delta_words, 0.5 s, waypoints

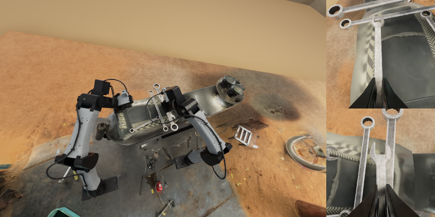R 89 580 338, -27 80 53, 89 0 45, 13. L -128 591 319, 66 68 32, 30 16 -94, 10. Camera 643, 12 88 46, 99 -13 0

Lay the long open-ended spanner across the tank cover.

R right 0 close 13 L right 2 near 21 tipnear 3 ccw 28 tipright 1 close 10
